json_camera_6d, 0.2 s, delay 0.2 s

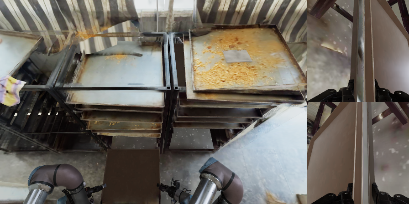R 52 663 1253, -69 0 72, 68 35 65, 36. L -394 668 1253, 69 0 72, 67 -37 -65, 35. Camera 1674, -1 -53 -85
{"right": {"position": [0.052, 0.663, 1.253], "rotation": [0.251, -0.936, 0.246, 0.675, 0.352, 0.649], "gripper": 0.036}, "left": {"position": [-0.394, 0.668, 1.253], "rotation": [-0.267, -0.930, 0.255, 0.668, -0.369, -0.646], "gripper": 0.035}}

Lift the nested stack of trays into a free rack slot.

{"right": {"position": [0.049, 0.622, 1.194], "rotation": [0.249, -0.937, 0.246, 0.674, 0.350, 0.650], "gripper": 0.000}, "left": {"position": [-0.394, 0.625, 1.193], "rotation": [-0.264, -0.932, 0.248, 0.666, -0.362, -0.652], "gripper": 0.000}}
